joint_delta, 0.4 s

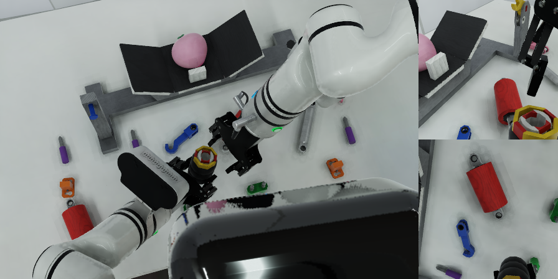R joints 72 79 -154 -100 -100 -51 -27, 285 -22 151, 7 32 -94, -93 -32 -18, 44. L joints 6 -108 134 102 151 32 -158, 288 22 77, 48 -58 -66, -80 -60 -6, 43. Camera 16 71 922, 36 -9 -93, -24 -97 0

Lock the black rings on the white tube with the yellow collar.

R516514443438361432508486 L505457445514457597399457
